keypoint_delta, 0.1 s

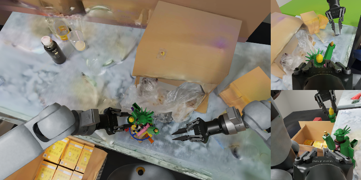R 148 815 110, -86 48 -15, -5 22 97, 17. L -14 787 168, 70 69 18, 18 8 -98, 32. Camera 1158, 0 94 34, 100 0 0

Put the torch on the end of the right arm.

R500500500500499496500501505 L526486493488505525502509463
